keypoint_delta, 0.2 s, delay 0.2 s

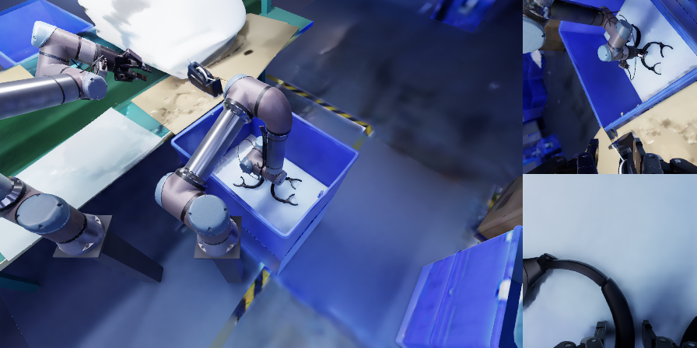R 12 1275 768, 0 100 -5, 97 -1 -23, 40. L -438 625 839, 69 66 31, -67 74 -8, 39. Camera 941, 0 85 53, 100 0 0

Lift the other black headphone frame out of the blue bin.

R509427489499499502499501502 L500500500497503500503496501
